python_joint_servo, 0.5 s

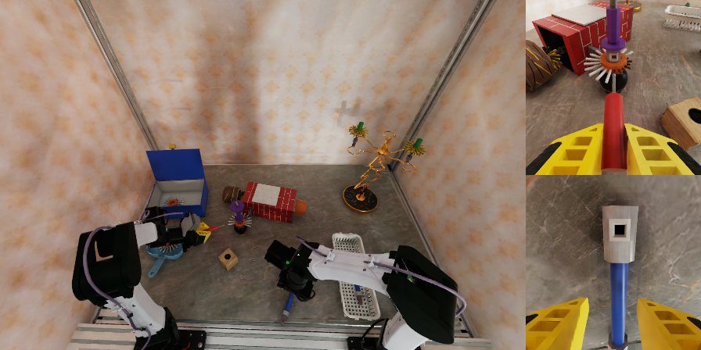R joints 58 98 58 -46 0 81, 157 -54 35, 3 5 -100, -39 -92 -5, 40. L joints 22 100 45 -19 67 72, 327 253 85, 39 -84 -38, -90 -43 0, 15. Camera -86 24 823, 69 3 -72, 4 -100 -1
right.servo_j([1.009, 1.708, 1.004, -0.807, 0.001, 1.411])
right.gripper.move(0.040)
left.servo_j([0.382, 1.744, 0.782, -0.323, 1.164, 1.257])
left.gripper.move(0.015)

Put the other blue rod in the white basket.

right.servo_j([1.010, 1.789, 1.024, -0.812, -0.004, 1.402])
right.gripper.move(0.041)
left.gripper.move(0.000)
